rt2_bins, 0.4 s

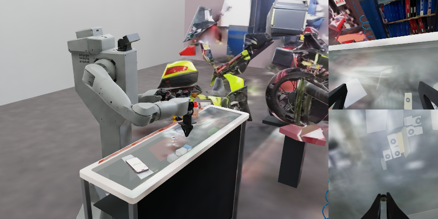R 509 29 27, -1 1 -100, 59 80 0, 8. L 450 247 138, 93 1 -36, -11 -95 -30, 89. Camera 973 -1649 837, -33 88 -34, 94 35 0

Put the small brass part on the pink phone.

0 128 127 128 128 128 128 255 128 128 128 128 128 128 2
